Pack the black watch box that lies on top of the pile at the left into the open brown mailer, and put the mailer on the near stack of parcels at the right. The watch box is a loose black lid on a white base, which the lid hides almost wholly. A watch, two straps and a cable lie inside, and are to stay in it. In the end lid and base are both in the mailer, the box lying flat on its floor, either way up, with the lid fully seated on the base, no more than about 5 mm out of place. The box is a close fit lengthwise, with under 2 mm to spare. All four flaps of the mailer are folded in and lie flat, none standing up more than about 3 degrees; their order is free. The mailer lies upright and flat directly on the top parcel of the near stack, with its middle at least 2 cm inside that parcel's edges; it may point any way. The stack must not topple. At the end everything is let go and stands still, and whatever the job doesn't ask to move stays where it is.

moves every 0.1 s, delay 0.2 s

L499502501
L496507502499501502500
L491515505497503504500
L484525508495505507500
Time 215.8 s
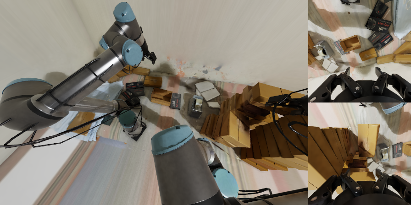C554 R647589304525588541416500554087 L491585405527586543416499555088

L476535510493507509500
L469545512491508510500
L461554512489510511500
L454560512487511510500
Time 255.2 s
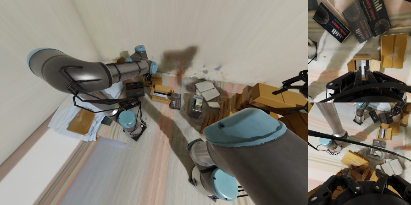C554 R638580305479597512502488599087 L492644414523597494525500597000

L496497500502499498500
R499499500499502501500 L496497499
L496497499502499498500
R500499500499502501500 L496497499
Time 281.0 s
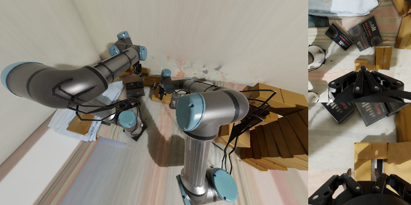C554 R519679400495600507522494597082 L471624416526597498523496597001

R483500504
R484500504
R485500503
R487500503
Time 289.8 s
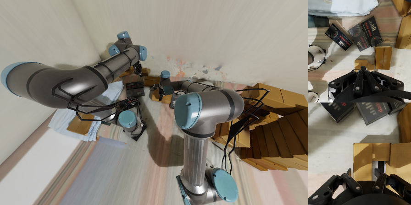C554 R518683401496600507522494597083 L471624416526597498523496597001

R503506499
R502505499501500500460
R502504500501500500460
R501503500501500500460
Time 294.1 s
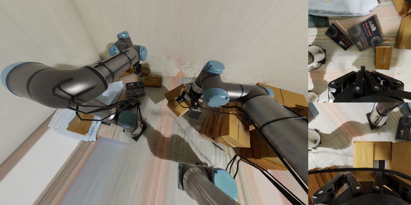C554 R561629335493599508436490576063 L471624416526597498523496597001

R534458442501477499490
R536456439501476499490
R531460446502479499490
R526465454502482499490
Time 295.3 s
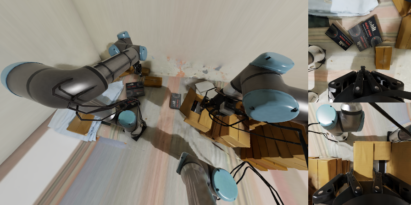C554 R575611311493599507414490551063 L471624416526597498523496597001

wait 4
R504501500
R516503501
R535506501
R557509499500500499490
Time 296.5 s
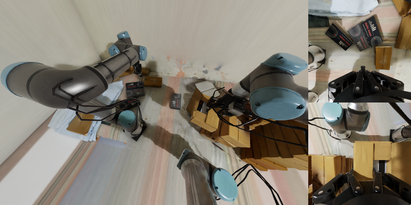C554 R590613311493599507415490551063 L471624416526597498523496597001

R608519455
R601518448
R588517445
R572514449
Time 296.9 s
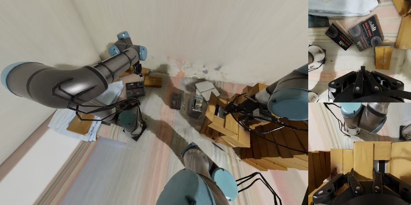C554 R616617303494600507414491551063 L471624416526597498523496597001

R552511459
R533508472
R518505483
R509503490
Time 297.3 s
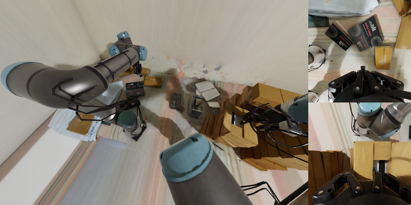C554 R633620291494600507414491551063 L471624416526597498523496597001

R504502495
R502502497
R501502498
R500502499
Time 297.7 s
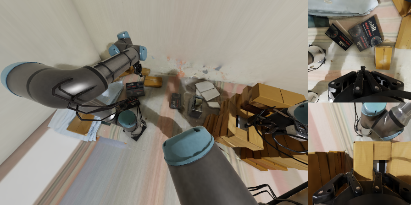C554 R635620290494600507414492551063 L471624416526597498523496597001

hold
hold
hold
hold
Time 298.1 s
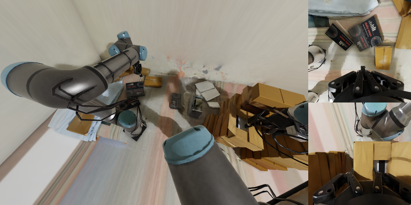C554 R635621289494600506414491551063 L471624416526597498523496597001

hold
R500500501
R500501501
R500502500
R500503500
R500504500
R500504500
R500504500
R500504500
R500504500
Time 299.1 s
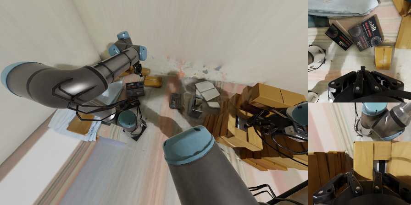C554 R635622289494600506414491551063 L471624416526597498523496597001

R500504500
R500503500
R500503500
R500503500
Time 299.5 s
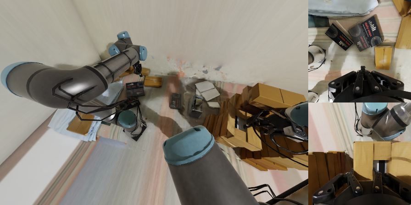C554 R635623289494600506414491551063 L471624416526597498523496597001

R500504500
R500504500
R500504500
R499503500
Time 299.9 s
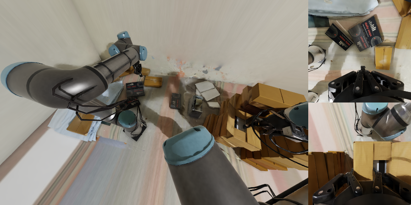C554 R635624289494600506414491551063 L471624416526597498523496597001

R499503500
R499503500
R499503500
R499504500
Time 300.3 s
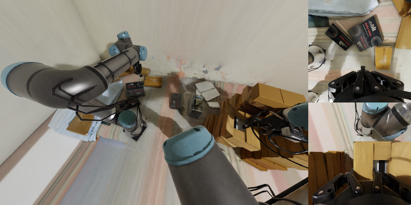C554 R635624289494600506414492551063 L471624416526597498523496597001

R500500500
hold
hold
R500498499
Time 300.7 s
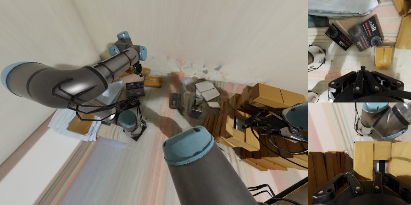C554 R635625289494600506414492551063 L471624416526597498523496597001

R500497499
R500496498
R500497498
R500497499
R500498499
R500498499
hold
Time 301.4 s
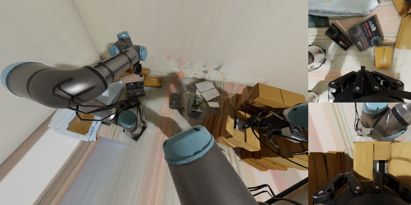C554 R635624289494600506414491551063 L471624416526597498523496597001

R501499500500500500514
R501499500500500500513
R501499500500500500513
R500500500500500500513
R500500500500500500510
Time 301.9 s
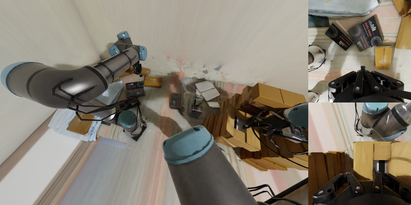C554 R635624289494600506414492551071 L471624416526597498523496597001

hold
hold
hold
hold
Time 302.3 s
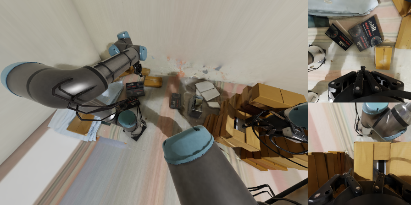C554 R635624289494600506414492551076 L471624416526597498523496597001

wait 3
R500484500499500498500
R501467500498500496500
R492458505496500493494
R482454510494500490494
R473455515493500488489
R467456518492501486489
R469465517493501487489
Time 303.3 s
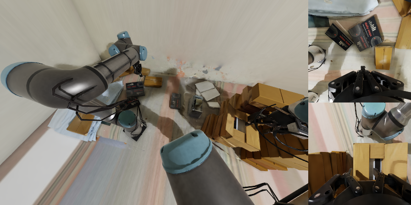C554 R633614291500600503414498551070 L471624416526597498523496597001

R472473516494501489490
R475481514495500490494
R477486513495500492495
R481489511496500493500
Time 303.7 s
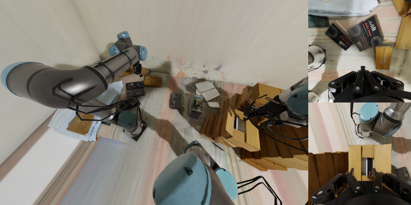C554 R625606295510599497415510552060 L471624416526597498523496597001

R482491510496500493494
R482491510496500494494
R482491510496500493494
R481491511496500493490
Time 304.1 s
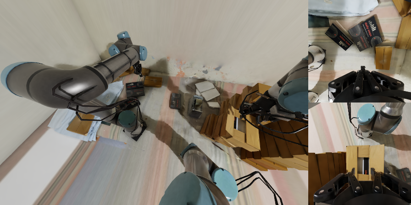C554 R620604297516599493416517551059 L471624416526597498523496597001

R483492510497500494500
R483495510497500494495
R482497511497500494500
R481499511496500493500
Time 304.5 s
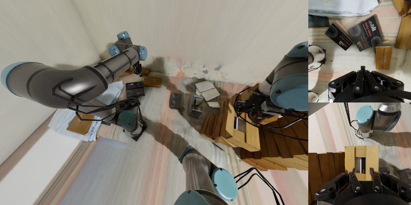C554 R616602300521597490417523550050 L471624416526597498523496597001

R481501512496500493500
R484501509497500494500
R485501509497500494500
R485501509497500494500
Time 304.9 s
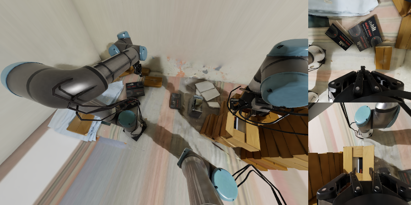C554 R611603303526596487418529550049 L471624416526597498523496597001

R485501509497500494500
R485501510497500494500
R485501509497501495500
R488501508497501495500
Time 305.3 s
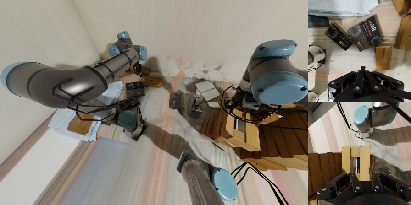C554 R608603305530594485419534549049 L471624416526597498523496597001

R492503505497501495500
R496505503497500495500
R498507501497500495500
R500508500497500495500
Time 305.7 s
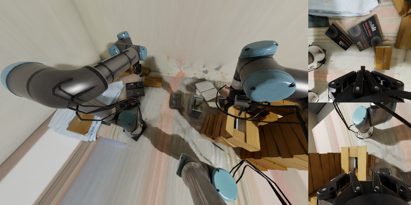C554 R605604307534592482421538548049 L471624416526597498523496597001

R501509500497500495500
R501509500497500496500
R502508499498500496500
R501507499498500496500
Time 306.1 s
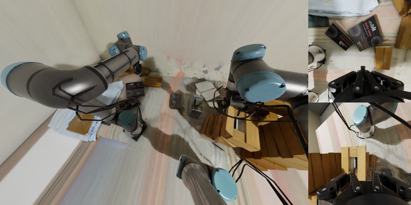C554 R605606307537591480423542547049 L471624416526597498523496597001

R501507499498500497500
R501506499498500497500
R501505500498500497500
R501505500
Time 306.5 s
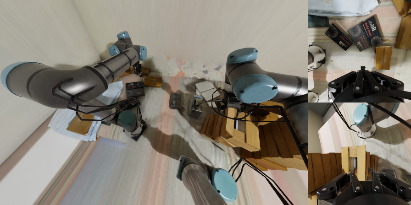C554 R605607307540589478424545547049 L471624416526597498523496597001

R501504500
R501504500499500498500
R501504500
R501504500499500498500
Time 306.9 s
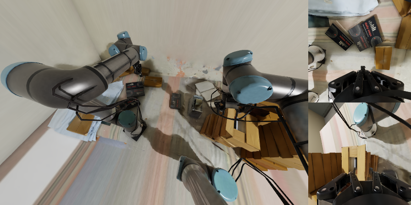C554 R605609307541588477425547546049 L471624416526597498523496597001

R501504499
R501504499499500497500
R501504499
R501504500499500497500
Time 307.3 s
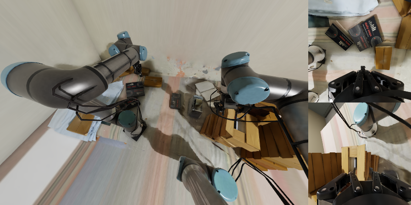C554 R606610306543587477426549546049 L471624416526597498523496597001

R501504500
R501503500
R501502500
hold
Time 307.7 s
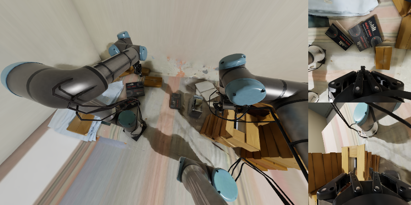C554 R606611306544586476427550545049 L471624416526597498523496597001

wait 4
R501500499
R502500499
R502500498
R503500498
R503500498
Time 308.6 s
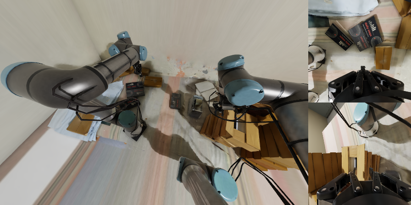C554 R606611306545586476427551545049 L471624416526597498523496597001

R504500498
R504500498
R504500497
R504500497
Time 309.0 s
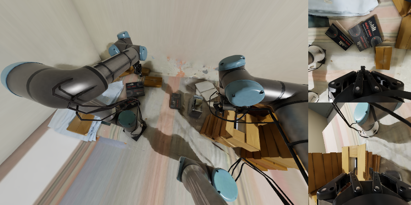C554 R607611306545586476427551545049 L471624416526597498523496597001

R504500497
R504500498
R503500498
R503500498
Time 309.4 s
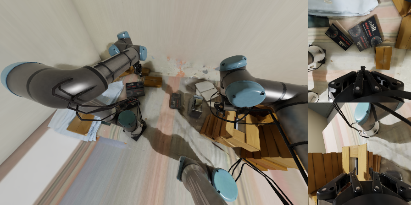C554 R608611305545586476427551545049 L471624416526597498523496597001

R503499498
R504499498
R504500497
R504500497
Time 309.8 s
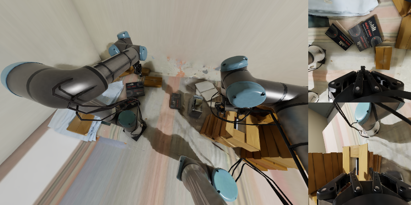C554 R609611305545586476427551545049 L471624416526597498523496597001

R504500497
R504500498
R503500498
R503499498
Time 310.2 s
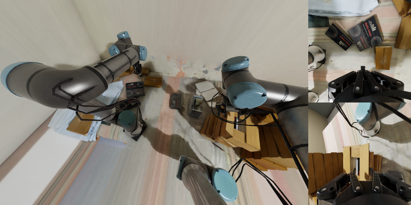C554 R609611304545586476427551545049 L471624416526597498523496597001

R503498498
R502497498
R502497498
R502496498
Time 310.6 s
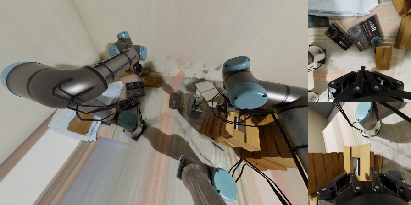C554 R610611304545586476427551545049 L471624416526597498523496597001

R502496498
R502495498
R503495499
R503495499
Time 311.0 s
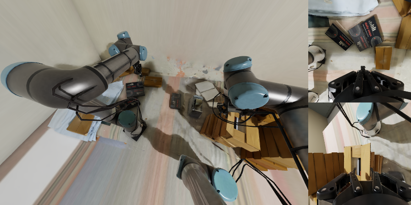C554 R611611303545586476427551545049 L471624416526597498523496597001

R503495499
R502495499
R502495499
R502495498
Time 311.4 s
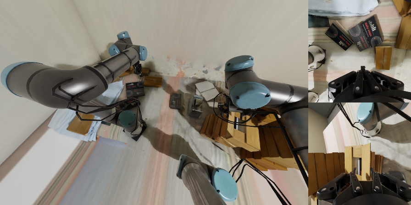C554 R611610303545586476427551545049 L471624416526597498523496597001

R502495498
R502495498
R502495498
R503495499
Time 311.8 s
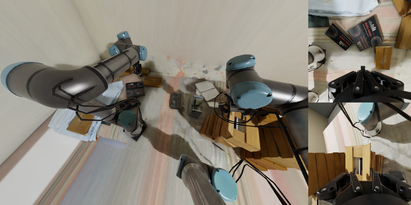C554 R612609303545586476427551545049 L471624416526597498523496597001

R503495499
R503495499
R502495499
R502495498
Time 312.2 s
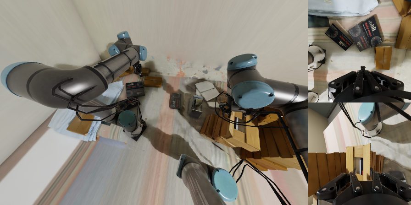C554 R612608302545586476427551545049 L471624416526597498523496597001

R502495498
R502495498
R502495498
R502495499
